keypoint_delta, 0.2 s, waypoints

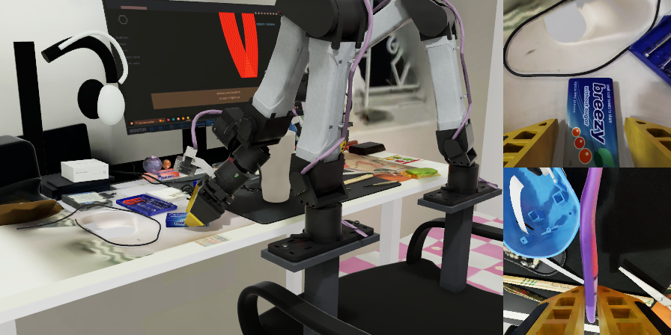R 196 311 1323, 1 100 -5, 59 3 81, 10. L -118 350 1019, -71 70 -6, -8 1 100, 59. Camera 366, 0 24 97, 100 0 0

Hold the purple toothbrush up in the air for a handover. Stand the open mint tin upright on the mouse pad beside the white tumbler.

R501500499505500509493500494 L501504497504504496501505512
